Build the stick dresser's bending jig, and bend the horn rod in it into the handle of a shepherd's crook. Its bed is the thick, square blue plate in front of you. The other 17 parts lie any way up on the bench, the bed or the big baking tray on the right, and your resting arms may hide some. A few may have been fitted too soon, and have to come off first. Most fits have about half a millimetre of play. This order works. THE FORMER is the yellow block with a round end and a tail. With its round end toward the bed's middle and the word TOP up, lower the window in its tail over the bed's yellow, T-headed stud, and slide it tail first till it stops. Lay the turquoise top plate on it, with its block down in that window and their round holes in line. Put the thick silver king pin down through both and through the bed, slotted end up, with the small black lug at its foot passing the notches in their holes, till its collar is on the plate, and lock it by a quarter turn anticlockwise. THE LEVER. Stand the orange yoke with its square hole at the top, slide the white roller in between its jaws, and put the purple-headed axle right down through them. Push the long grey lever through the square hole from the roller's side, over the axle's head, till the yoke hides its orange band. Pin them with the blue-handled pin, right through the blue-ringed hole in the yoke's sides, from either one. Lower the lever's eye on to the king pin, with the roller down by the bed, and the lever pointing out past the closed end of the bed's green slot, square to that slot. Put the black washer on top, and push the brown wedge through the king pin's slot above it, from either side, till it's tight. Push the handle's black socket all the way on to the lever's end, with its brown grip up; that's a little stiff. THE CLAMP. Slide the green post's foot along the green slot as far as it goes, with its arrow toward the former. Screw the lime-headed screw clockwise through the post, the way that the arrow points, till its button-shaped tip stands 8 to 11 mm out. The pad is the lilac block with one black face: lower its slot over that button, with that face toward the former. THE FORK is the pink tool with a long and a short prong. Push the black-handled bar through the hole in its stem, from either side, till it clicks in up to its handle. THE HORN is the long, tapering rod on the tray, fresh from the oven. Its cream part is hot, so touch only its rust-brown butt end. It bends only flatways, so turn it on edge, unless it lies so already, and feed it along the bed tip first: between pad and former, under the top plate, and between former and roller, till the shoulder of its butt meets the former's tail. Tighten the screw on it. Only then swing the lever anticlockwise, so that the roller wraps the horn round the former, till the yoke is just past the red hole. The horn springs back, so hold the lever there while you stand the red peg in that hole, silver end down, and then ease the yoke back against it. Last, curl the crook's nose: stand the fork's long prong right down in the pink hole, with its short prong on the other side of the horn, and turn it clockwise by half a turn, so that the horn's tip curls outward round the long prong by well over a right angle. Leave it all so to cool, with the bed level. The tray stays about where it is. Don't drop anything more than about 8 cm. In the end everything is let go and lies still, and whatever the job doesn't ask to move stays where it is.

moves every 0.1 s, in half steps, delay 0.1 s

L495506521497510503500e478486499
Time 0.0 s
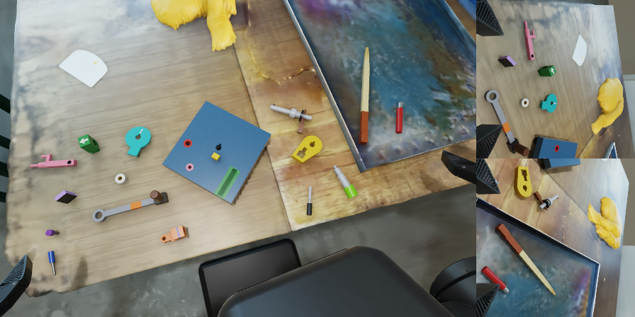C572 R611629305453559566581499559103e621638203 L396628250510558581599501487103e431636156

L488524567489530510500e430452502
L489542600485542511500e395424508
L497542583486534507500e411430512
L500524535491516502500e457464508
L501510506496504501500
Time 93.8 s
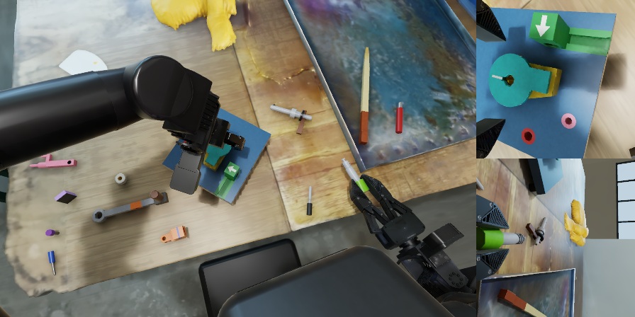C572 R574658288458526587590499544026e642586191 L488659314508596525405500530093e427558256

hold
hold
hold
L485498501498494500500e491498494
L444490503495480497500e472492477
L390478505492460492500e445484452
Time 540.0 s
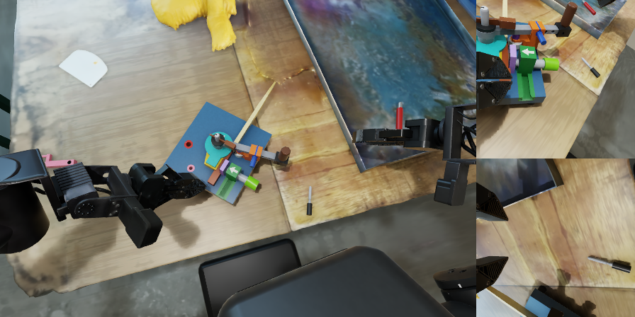C572 R583653317463587532408461498046e605521257 L480651283566573520460556428002e395561212

R699586573484538437500e473550596
R669566552486530445500e477550581
R605542526489518467500e485538554
R541520508495508486500e494518525
R508508500
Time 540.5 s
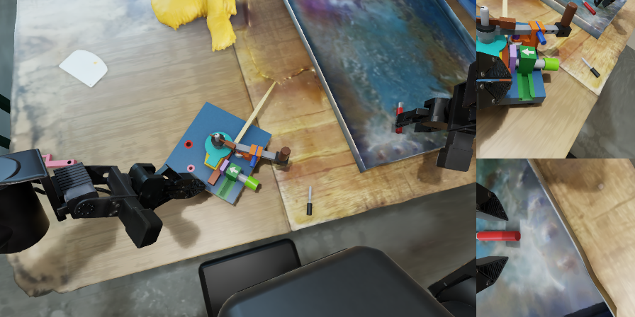C572 R618666328506596527403499522046e601529272 L480651283566573520460556428002e395561212

hold
R499502498
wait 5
R500508500498500500496
R501516502
R501512502
R503510505
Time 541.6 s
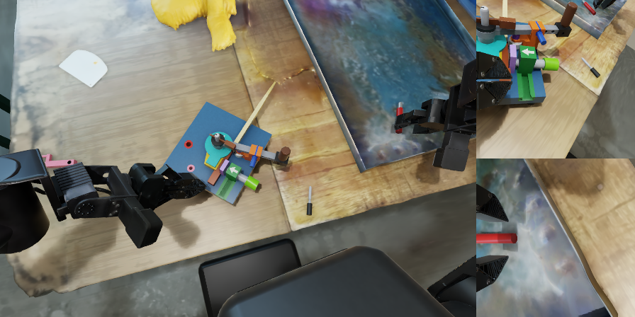C572 R617669328506596526403500522043e601531274 L480651283566573520460556428002e395561212

R503510507
R503512505
R501510504
R501510504
R503508507
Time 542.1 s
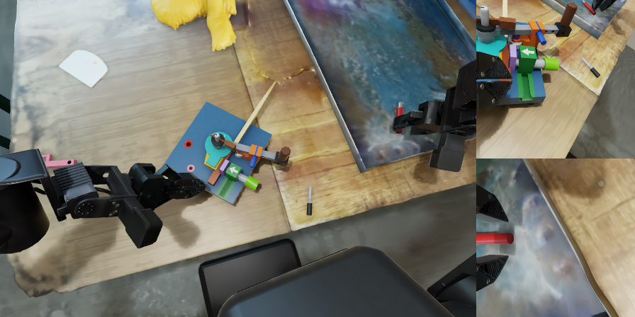C572 R617672329506596526403500522043e601533276 L480651283566573520460556428002e395561212

R503508505
R501506504
R501506504
R501506504
R503506505
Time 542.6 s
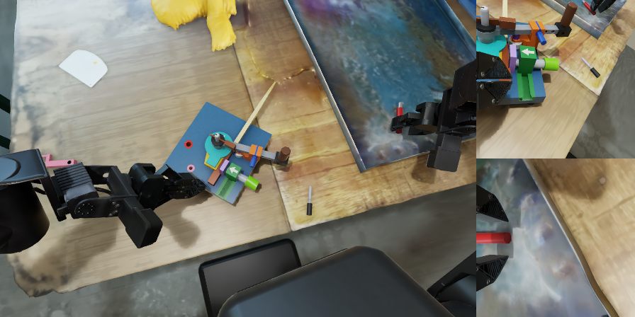C572 R617673329506596526403500522043e602534277 L480651283566573520460556428002e395561212

R503504505
R503504505
R501502504
R501502502
R501502504
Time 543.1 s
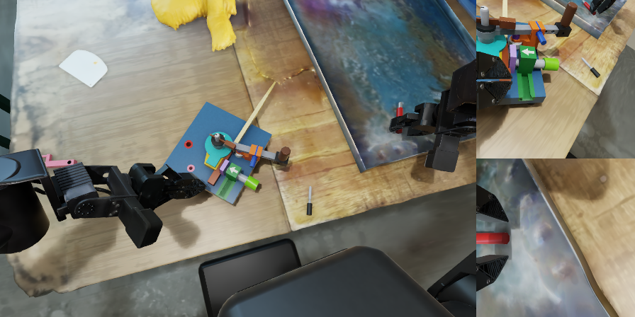C572 R618675329506596526403500522043e602535278 L480651283566573520460556428002e395561212

R501504504
R501504504
R503504505
R503504505
R501504504
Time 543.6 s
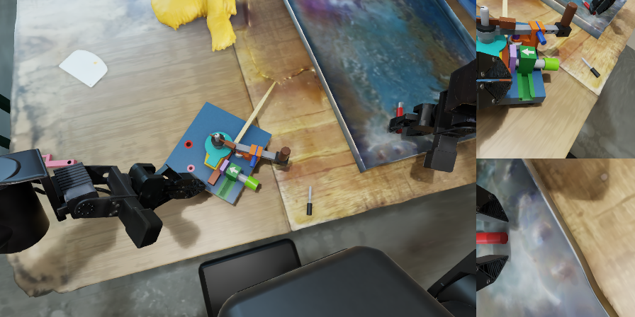C572 R618676330506596526403500523043e602536278 L480651283566573520460556428002e395561212

R501504502
hold
hold
R501498504
R501498504
hold
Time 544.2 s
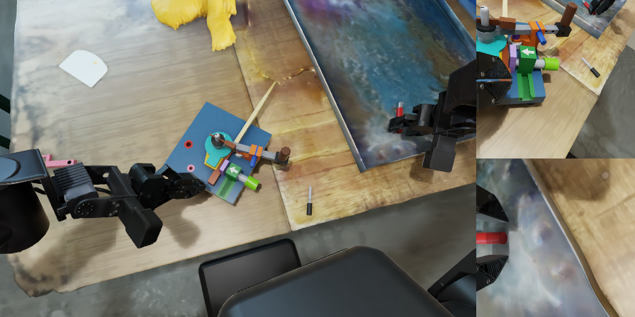C572 R618676330506596526403500523043e603537279 L480651283566573520460556428002e395561212

hold
hold
R500500500500500502460
R500500500500500502460
R502500500500500500467
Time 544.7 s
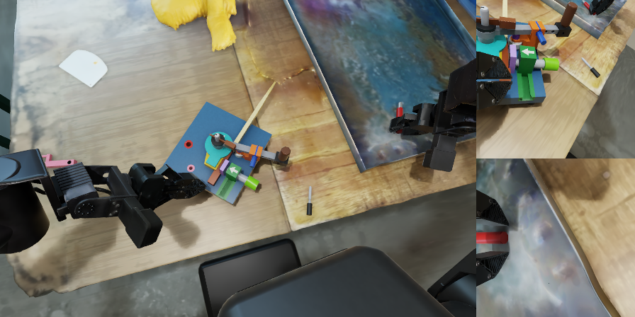C572 R618676330505596526403499523016e603537279 L480651283566573520460556428002e395561212

R502500499500500500485
R500500498500500500485
R500500498500500500485
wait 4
R500492500
R500484500
R500458502
R500438502
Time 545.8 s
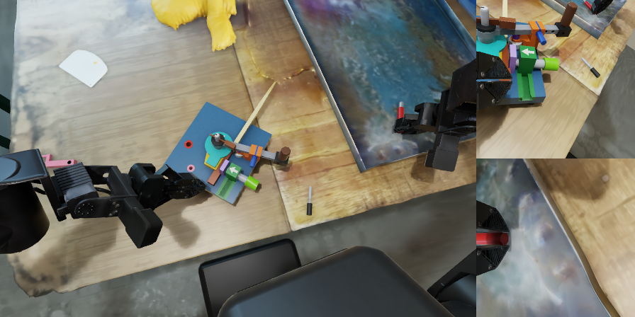C572 R618673329505597525403499522016e602534276 L480651283566573520460556428002e395561212

R500426508
R501426506
R503426507
R502426509
R502424511
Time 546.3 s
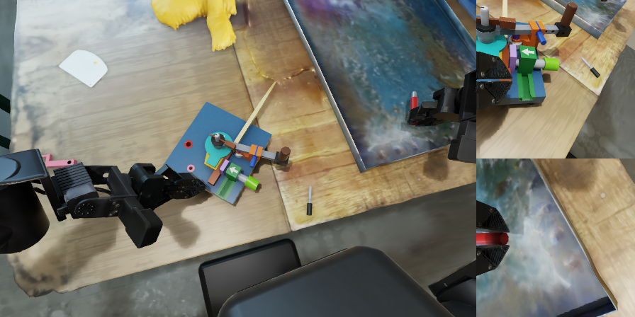C572 R618656329505597525402499522016e598525269 L480651283566573520460556428002e395561212

R502424509
R502452509
R502480509e509496488
R499496504e511502496
R497498505
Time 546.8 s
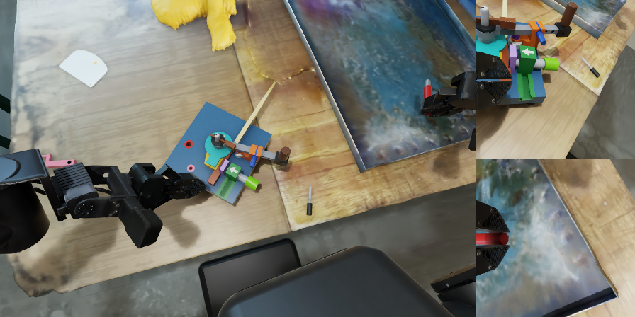C572 R618647329506596526403500523016e596521264 L480651283566573520460556428002e395561212

R499498506
R499498504
R499498504
hold
hold
hold
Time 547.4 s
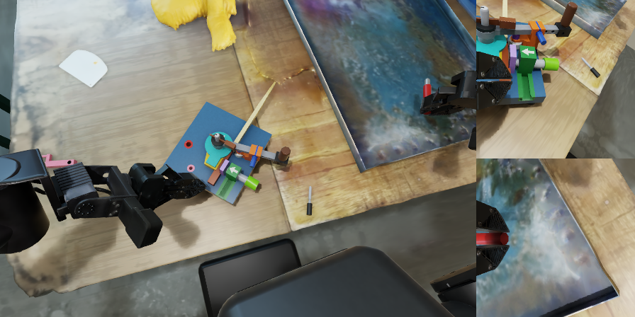C572 R618646330505596526403499522016e600521262 L480651283566573520460556428002e395561212

hold
R488500489499508514490e514500495
R449496463497528549490e545504476
R399472450497550592490e583510452
R365424473504562622490e605522436
R370372511512564632490e608534433
R412352535516554617490e591538443
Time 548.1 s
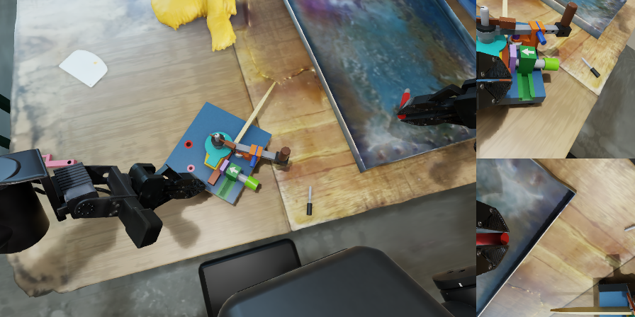C572 R590631325442571539452431554016e613524254 L480651283566573520460556428002e395561212

R462388530511534575490e558530464
R492452515505514530490e524514483
R501490502501504506490
hold
hold
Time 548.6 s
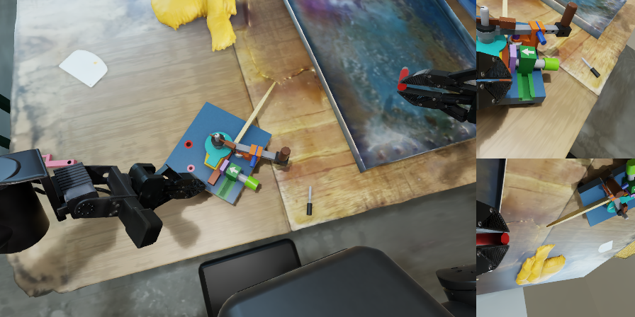C572 R585618329429548552485418555016e623529248 L480651283566573520460556428002e395562212

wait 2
L503500503499500498500e500504502
L513494513499496494500e500506508
L527490525498490491500e501510515
L540484532497486487500e501514521
L553480535494484482500e501518529
L560480541490482481500e504524534
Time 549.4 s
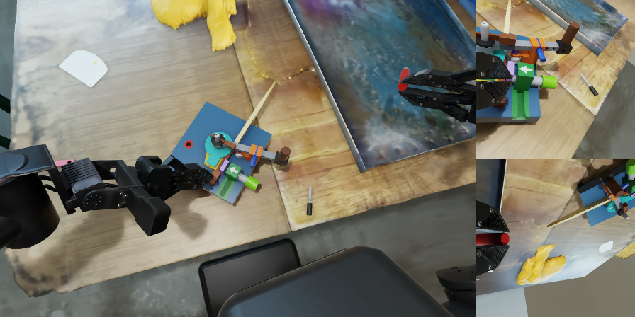C572 R585618329429548552485418555016e623528247 L487647290570567526473558423002e395565216

L568480543489480479500e504532538
L571480539487478476500e504538538
L572482533481476475500e506542536
L570486527477474474500e506548536
L567490520475476476500e507552532
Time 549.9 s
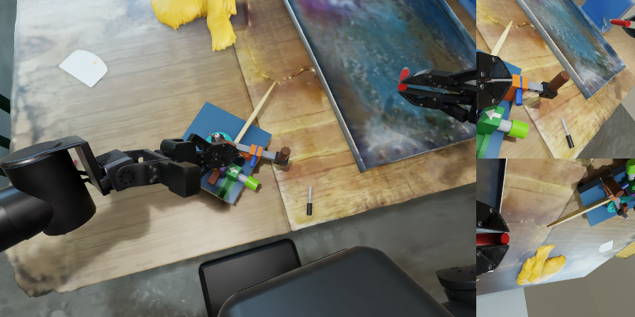C572 R585618329429548552485418555016e623528247 L503641302575556535503549413002e396573224

L563494511472478477500e508556529
L559496503471478477500e509558525
L553500494468480478500e508558518
L544502486469484483500e509558514
L539502480471486483500e508554510
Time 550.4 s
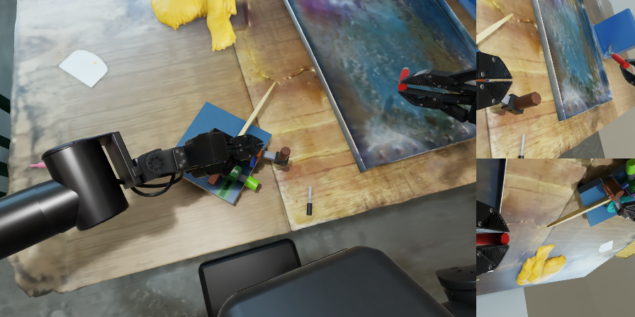C572 R585618329429548552485418555016e623528247 L515640303577552536528523407002e398586229

L534502477473488485500e507550506
L528504478476492488500e507544504
L523500479480494489500e506536501
L514502483485496492500e504528499
L509502488491498496500e502518499
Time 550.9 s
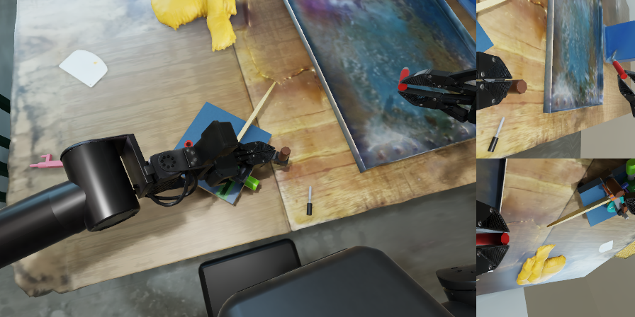C572 R585618329429548552485418555016e623528247 L521640299580551532537502407002e399595230

L506502493e502508500
L505500497
hold
hold
hold
L508502502500500500540
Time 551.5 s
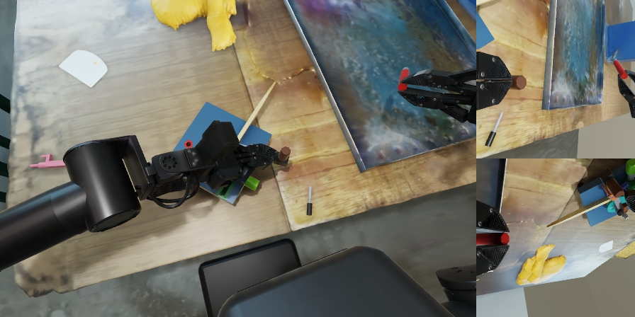C572 R585618329429548552485418555016e623528247 L521641298580551532537500407002e400597231

L512506503500500500540
L516510504500500500537
L514510503500500500518
L510508502500500500508
L507506504
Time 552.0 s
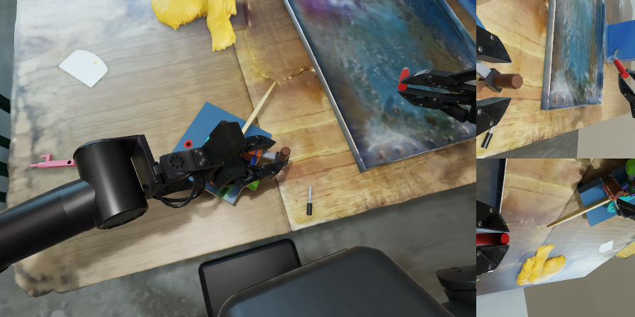C572 R585618329429548552485418555016e623528247 L524642299580551532537500407046e401598233

L507508504
L510508502
L510508502
L507506504
L505506503
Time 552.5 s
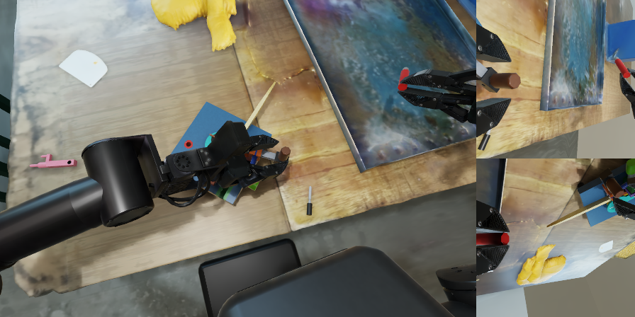C572 R585618329429548552485418555016e623528247 L526643299580551532537500407047e403599235

L505506503
L506506501
L506504501
L506504501
L505504503
